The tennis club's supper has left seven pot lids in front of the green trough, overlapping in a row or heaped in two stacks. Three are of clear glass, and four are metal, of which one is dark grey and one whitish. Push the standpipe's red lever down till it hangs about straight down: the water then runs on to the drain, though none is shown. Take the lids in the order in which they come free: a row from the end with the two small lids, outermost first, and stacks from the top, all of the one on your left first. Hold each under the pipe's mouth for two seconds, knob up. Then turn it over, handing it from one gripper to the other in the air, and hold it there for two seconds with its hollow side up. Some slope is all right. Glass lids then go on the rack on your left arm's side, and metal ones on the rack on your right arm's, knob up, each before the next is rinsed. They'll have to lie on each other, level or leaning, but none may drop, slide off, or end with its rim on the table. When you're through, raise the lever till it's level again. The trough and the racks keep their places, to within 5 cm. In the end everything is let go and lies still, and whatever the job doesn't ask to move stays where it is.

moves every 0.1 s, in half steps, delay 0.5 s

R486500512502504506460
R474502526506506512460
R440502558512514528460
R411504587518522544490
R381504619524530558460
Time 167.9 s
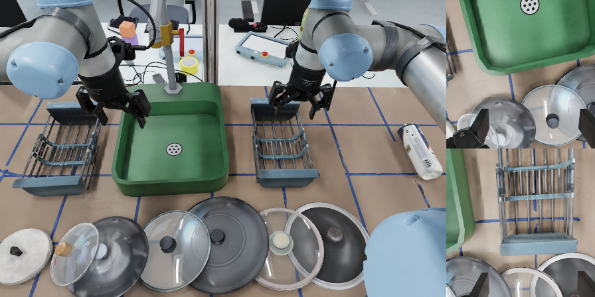C552 R552645385497600497600503499087 L446635365507600504599494488088

R359504639527534570460
R345504653529538576460
R337504659531540580460
R335504661531540580464
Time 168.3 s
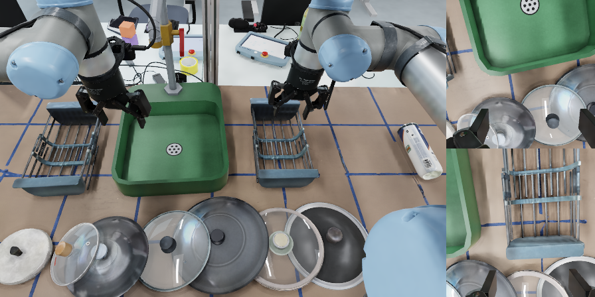C552 R549646388492600499600508496067 L446635365507600504599494488088

R335502661531540582478
R337502655529538580491
R341502649529536578493
R347502643527534576500
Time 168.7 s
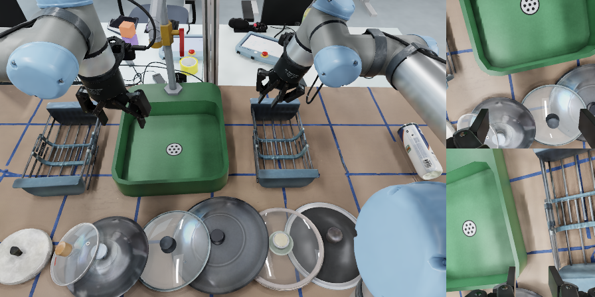C552 R533647404466593513592535485028 L446635365507600504599494488088

R351504637527534574500
R355502633527532570500
R359502629527532570500
R381502607524526558500
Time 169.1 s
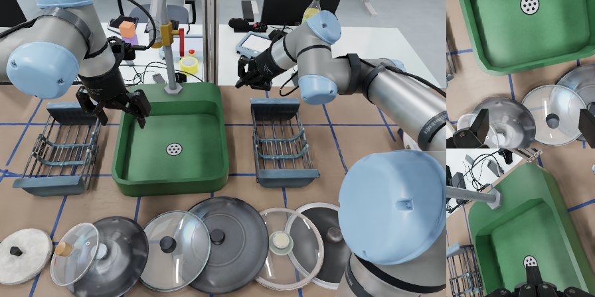C552 R513647424442575533572566478000 L446635365507600504599494488088

R401502585520522548500
R434502555514514534500
R460500534508508520500
R478500518504504512500
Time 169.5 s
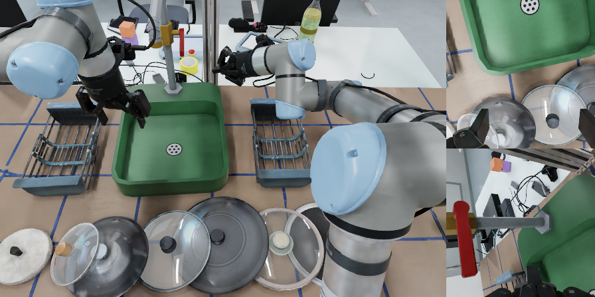C552 R495647442429550550545587478000 L446635365507600504599494488088

R488500508502502506500
R494500504
R496500502
hold
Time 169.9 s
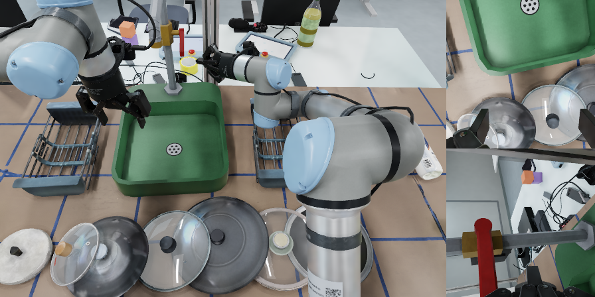C552 R483648453426530561524596482000 L446635365507600504599494488088

hold
hold
hold
R482500498
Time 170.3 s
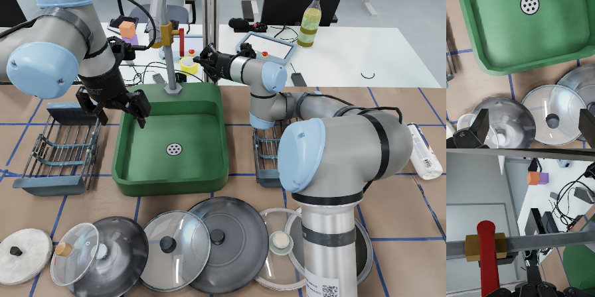C552 R481648455426526562520597483000 L446635365507600504599494488088

R464500496
R438490494
R420482489
R432448489
R450420490
R470394500
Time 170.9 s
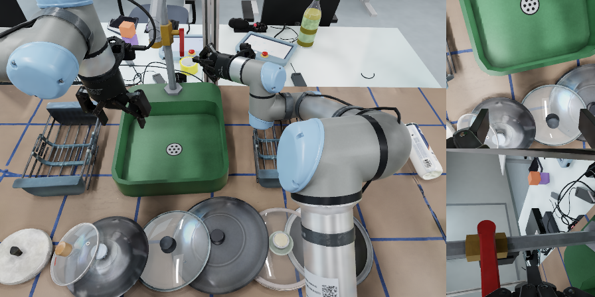C552 R480648455426526562519597483000 L446635365507600504599494488088

R486372510
R490366528
R494368546
R493378566
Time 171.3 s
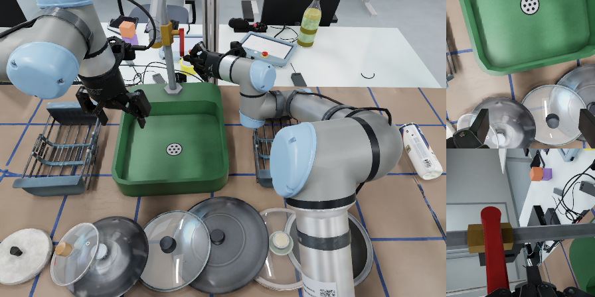C552 R473646454426526562520597483000 L446635365507600504599494488088

R493388584
R495416586
R497438586
R500460562
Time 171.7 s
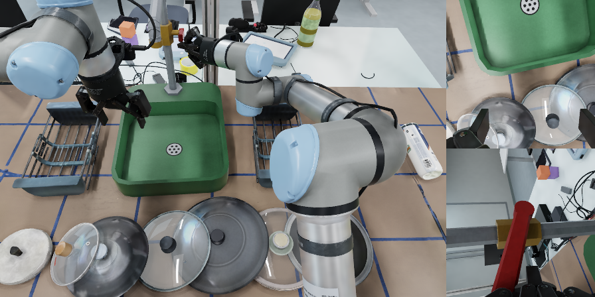C552 R470633455426526562520596483000 L446635365507600504599494488088

R500476542
R506488512500500500540
R510494490500500500540
R540496482500500500540
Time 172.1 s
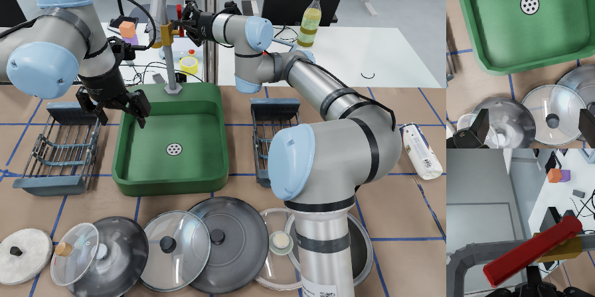C552 R468619464426526562520597483000 L446635365507600504599494488088

R570492477500500500540
R596486477500500500536
R612486481500500500522
R602488485500500500510
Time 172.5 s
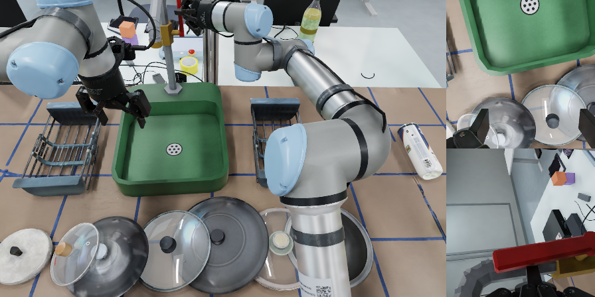C552 R468616470426526562520597483000 L446635365507600504599494488088

R588488489500500500510
R562490490
R540492494
R522494496
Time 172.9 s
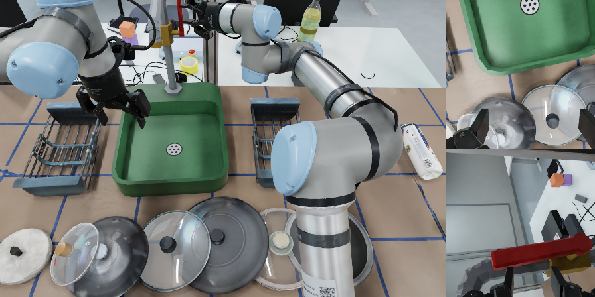C552 R475616468426526562520597483040 L446635365507600504599494488088

R512494498
R506494498
R504494498
R504496498
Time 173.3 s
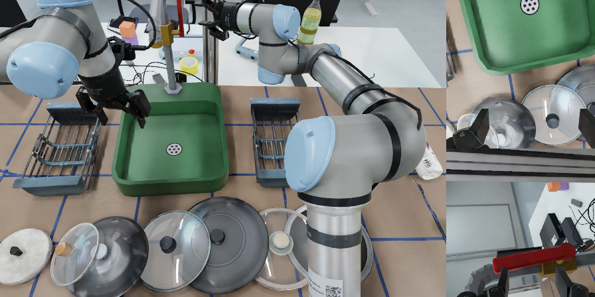C552 R485615466426526562520597483050 L446635365507600504599494488088

R502498498
hold
hold
hold
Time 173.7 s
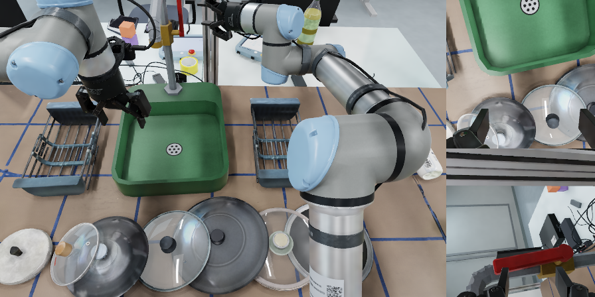C552 R487615466426526562520597483050 L446635365507600504599494488088

hold
R490508490498502500500 L496492500500490500500
R480518478494504498500 L492484500498480500500
R456538448486508498500 L480464500498454500500
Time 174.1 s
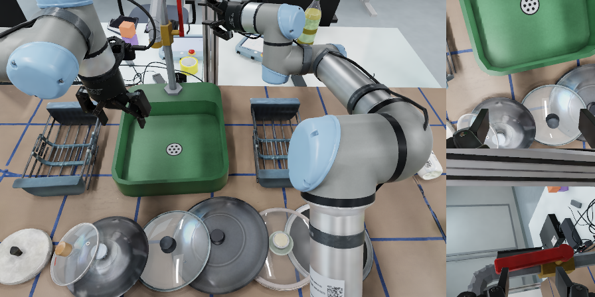C552 R487614466426526562520597483050 L446635365507600504599494488088

R433558419478512496500 L470446502496432502500
R411578389470518496500 L460428502496410502500
R395592369464520496500 L454416502494394502500
R385602355462522496500 L450408502494384502500
R381608347460524494500 L448402500494378502500
R379610343458524494500 L446402500492374502500
R377612341458524494500 L446402500492374502500
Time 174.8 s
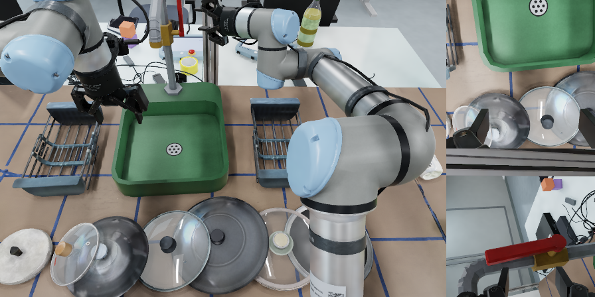C552 R483618461428530563520595478050 L444632365506600504600494504088

R377614339458524494500 L448404500492378502500
R375614339458524494500 L450408500494382502500
R375612339458524494500 L458424500494402502500
R375610339458524494500 L466438500496422502500
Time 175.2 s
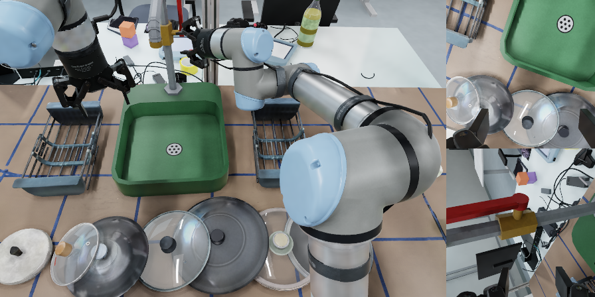C552 R470630444434541564519590461050 L438621365503600504587495549088

R375606337458526494500 L478460500498448502500
R373604335458526494500 L486476500498468502500
R371602335456526494500 L492486500500482500500
R371604333456524494500 L496494502500492500500
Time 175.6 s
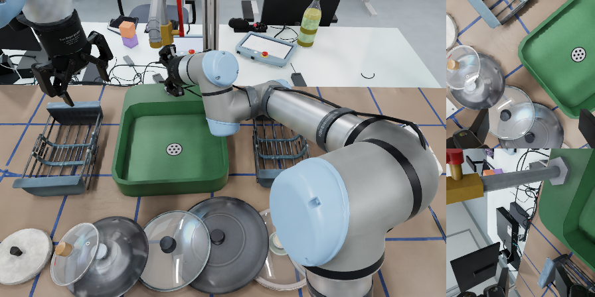C552 R455643425442553561516582444050 L432610365501600501552498585088

R369596333456524494500 L498496502
R369594331458524494500
R367590331458524494500
R365586329458524494500
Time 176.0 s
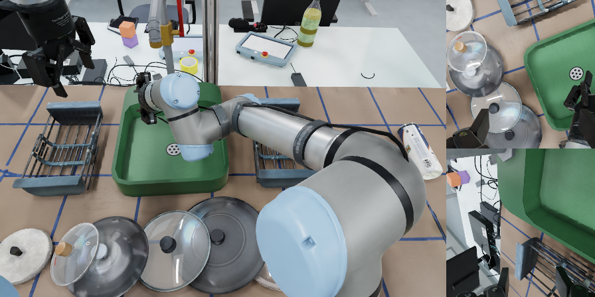C552 R440655406449565557511570430050 L429604365500600500528500596088

R365582327458524494500
R363578327458524494500
R363574325458524492500
R363572325458526492500
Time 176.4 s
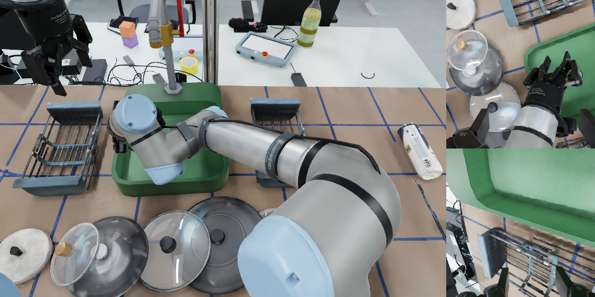C552 R424666386456576548505556417050 L428603365500600500526500597088

R363570323456526492500
R363570323456526494500
R363570323456524494500
R363570321458524494500
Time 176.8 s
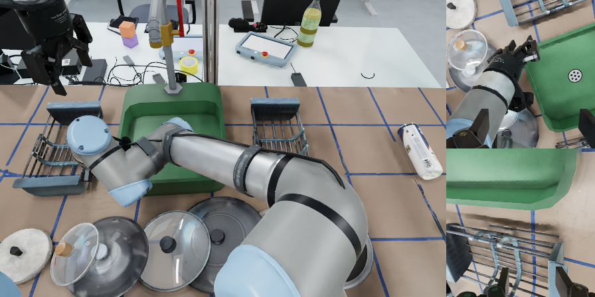C552 R408676366462584538497540409050 L428603365500600500526500597088

R369566329460522494500
R375564335462522494500
R399554363468518494500
R419544389474516496500
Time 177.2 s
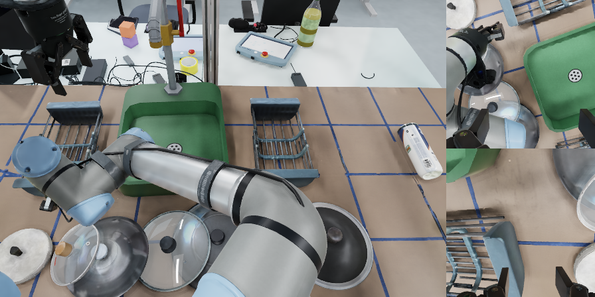C552 R392684346468591526488524404050 L428603365500600500526500597088

R447532426482510496500
R468522454488506498500
R482514474494504498500
R492510486
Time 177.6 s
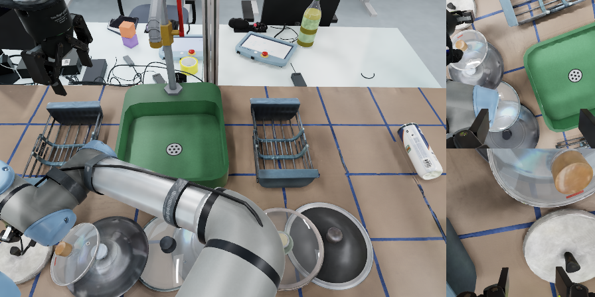C552 R376691325472595513479508402050 L428603365500600500526500597088

R496508492
R498506494
R498506496
R500504498
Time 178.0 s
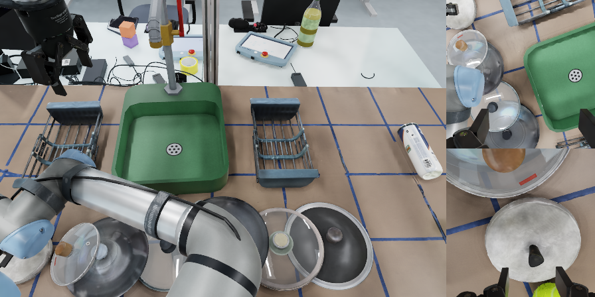C552 R368695315474596506474500403050 L428603365500600500526500597088

hold
hold
hold
hold
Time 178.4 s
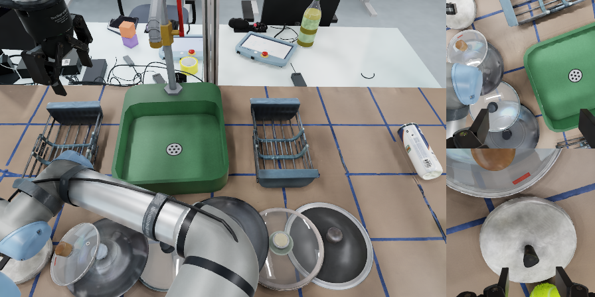C552 R367695314474596506473499404050 L428603365500600500526500597088

R496514502
R494528502502498500500
R486552504504498500500
R482572504
R480574504
R480570504
R484552504502500500460
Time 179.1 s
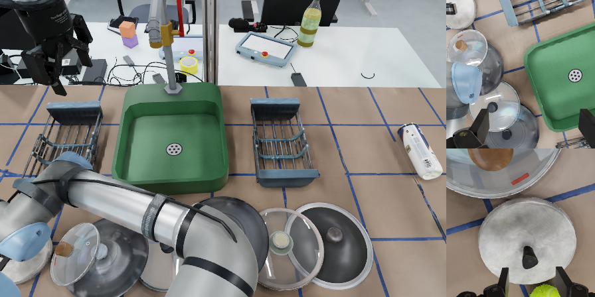C552 R367696314475597506473499404050 L428603365500600500526500597087

R488534502502500500460
R494516502502500500460
R498504500
R498498500500500502464
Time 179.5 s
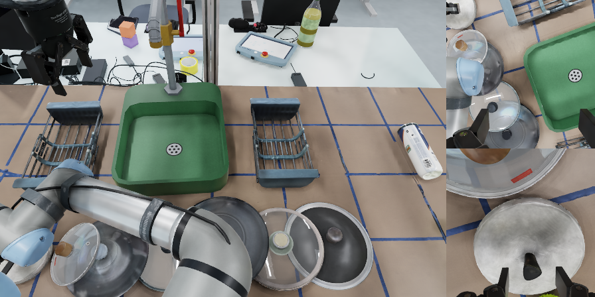C552 R365704314475597507474500403050 L428603365500600500526500597087

R500498500500500502478
R500498500500500502478
R500498500500500500478
hold
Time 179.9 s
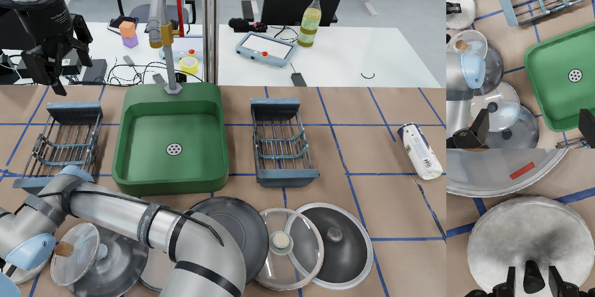C552 R364709315475596508474501403029 L428603365500600500526500597087

hold
hold
hold
hold
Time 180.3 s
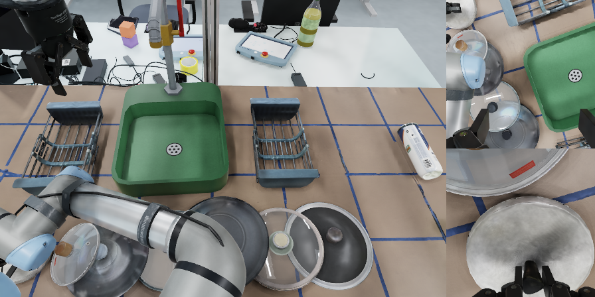C552 R364709315474596508474501403022 L428603365500600500526500597087

hold
R500480500
R500462498
R514418492
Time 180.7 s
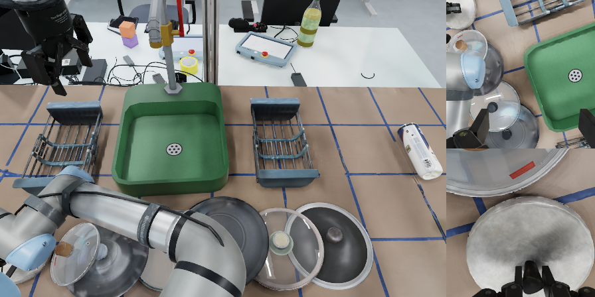C552 R364709315475596508474501403022 L428603365500600500526500597087

R526374486
R560342468502496502490
R592332453502492502490
R622330443502490504490
R643330437502488504490
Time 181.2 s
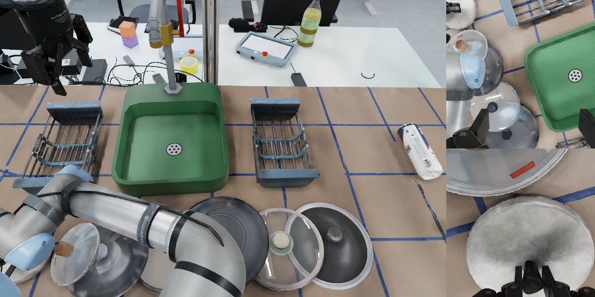C552 R364708315475597508474501403022 L428603365500600500526500597087

R660344463502486506490
R674356493502484506490
R680382545502484504490
R679404587504482504490
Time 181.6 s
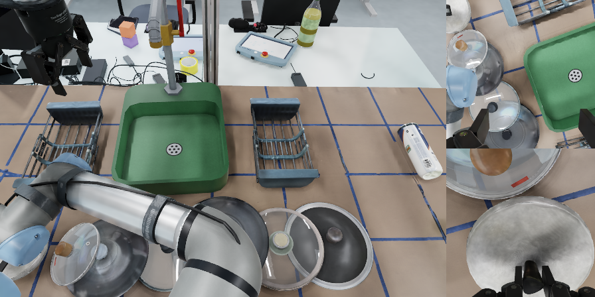C552 R370691312475596508475501403022 L428603365500600500526500597087

R671432625504484504490
R663452653504484504490
R651470673504484504490
R641484685502486504490
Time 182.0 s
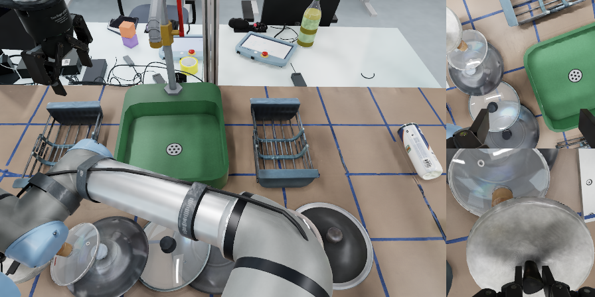C552 R388672307472596507481502402022 L428603365500600500526500597087

R634492693502486504490
R630498697502486504490
R628500699502486504490
R628502699502486504490
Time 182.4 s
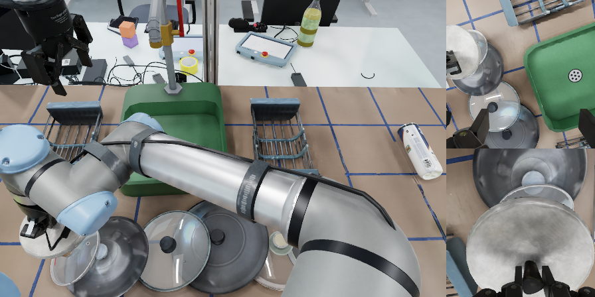C552 R408663320471595506488503401022 L428603365500600500526500597087

R628502701502486504490
R628502701502486504490
R626502703502486504490
R626504703502488504490
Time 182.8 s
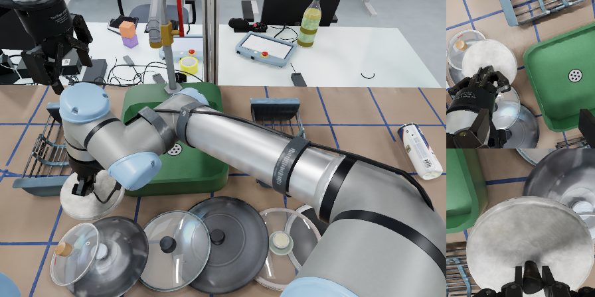C552 R424662343469595505494504400022 L428603365500600500526500597087

R626504703502488504490
R626506703504488504490
R622506695502488504490
R619506687502488504490
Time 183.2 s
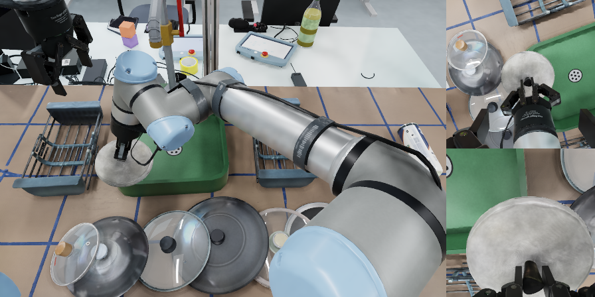C552 R439662367467594504500504400022 L428603365500600500526500597087

R599504655502490502490
R579504625502492502490
R553502582502494502490
R534502550
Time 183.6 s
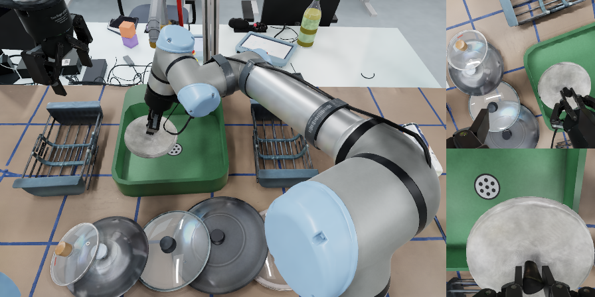C552 R454663392466594503505505400022 L428603365500600500526500597087

R518500528
R510500514
R504500506
hold
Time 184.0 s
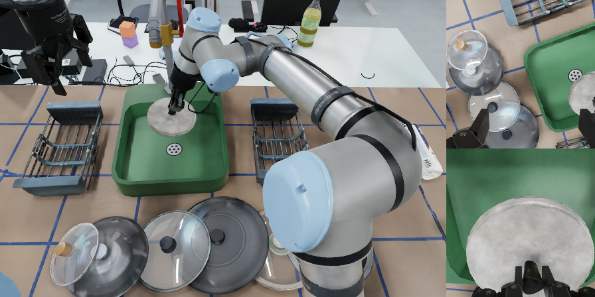C552 R466664411465594503509506401022 L428603365500600500526500597087

hold
hold
hold
hold
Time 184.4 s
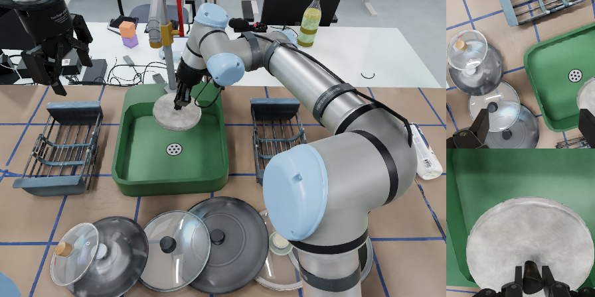C552 R469664416464593503511507401022 L428603365500600500526500597087

hold
hold
hold
hold
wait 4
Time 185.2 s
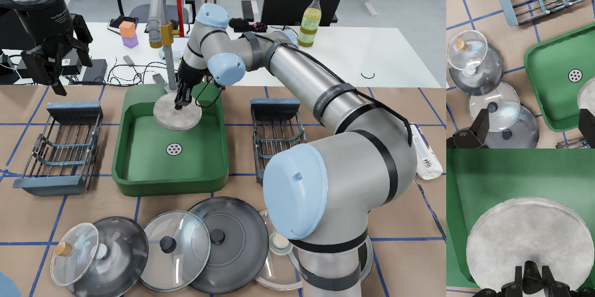C552 R469664416464593503511507401022 L428603365500600500526500597087

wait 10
R500496490508498502490
R498492478518496504490
R498484454538492510490
R495478430556488514490
R493470412572484519490
R493466398582482521490
R493462388586480523490 L506504514496492500500
R493460384590480523490 L512508530494484500500
R493458380590480523490 L531522564488462498500
R495456380592480523490 L547532594482444498500
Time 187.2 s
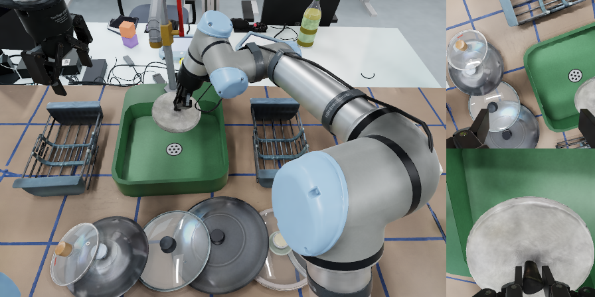C552 R469662412461591514513521403022 L428603365500600500526500597087

R495456380592480525490 L577550609476424496465
R495456380590478525490 L601564613470408496465
R495456380590478525490 L629582579466400496465
R495456378590480523490 L650596543466396496490
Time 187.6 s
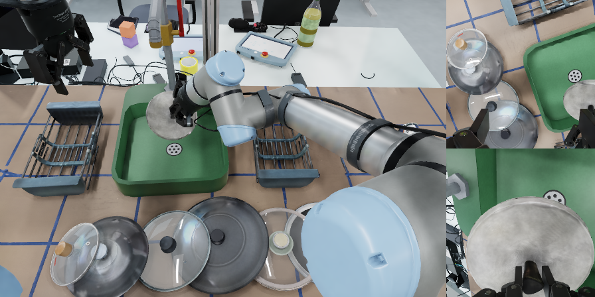C552 R468658400451577540517554418022 L429603367500600499523501597087

R495466394576482519490 L644602511470408496478
R497472408564486517490 L630604487474424496492
R499482436544490510490 L598606477482446498500
R500490458526494506490 L572608473488464498500
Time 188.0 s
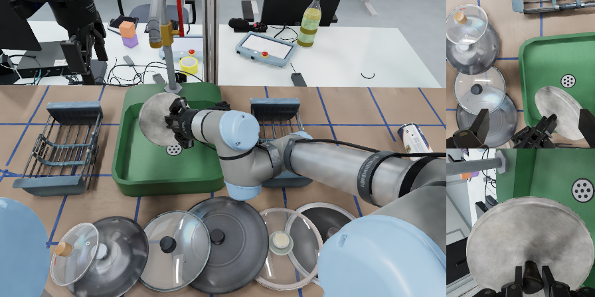C552 R467653387440552561516582445022 L437608379503600491495509599081

R500498476514496504490 L548602474492480500500
R500502486506498502490 L532590476496490500500
R498504492 L518564482498494500460
R498504496 L510538490500498500460
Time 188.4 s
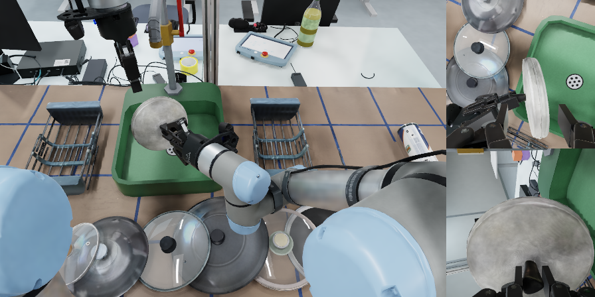C552 R466647375431524569511597477022 L453620382511598481458522588052

R498504496 L504520494500498500460
R500504498 L502508496
L502504498500500500460
L502500498500500500474
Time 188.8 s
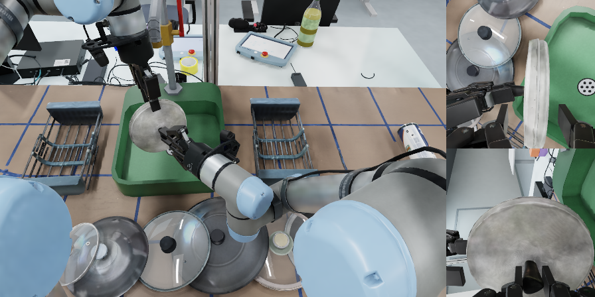C552 R466646371430517569509598485022 L460632379513597478448526582052

L502500498500500500477
L502500498500500500477
L502500498500500500477
R500500502500500500528
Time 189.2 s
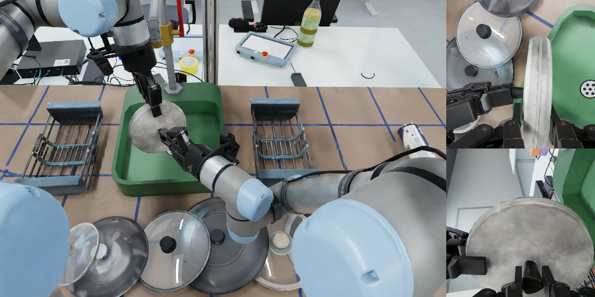C552 R466647370429516569509599486022 L461636378514597478448526581025

R500500502500500500528
R500500502500500500528
R500498502500500500528
R512496492500500500520
R522492482500500500506
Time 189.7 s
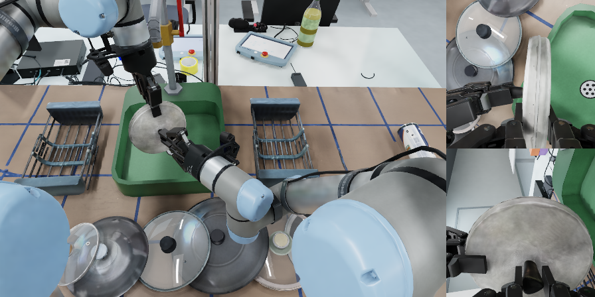C552 R466647370429517569509599486022 L461636378514597478448525581023

R548488464
R572482451
R578484463 L498504504508504504490
R578486477 L498508510514508508490
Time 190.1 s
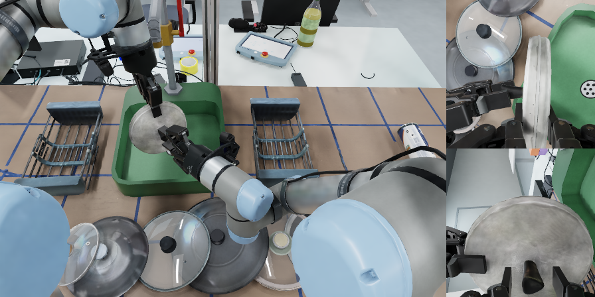C552 R466647370429517569509599485047 L461636378514597478448526581023

R558490488 L496518524534518518490
R538492496 L494526534552526528490
R522494498 L494534546570534535490
R510496500 L494538552582540539490
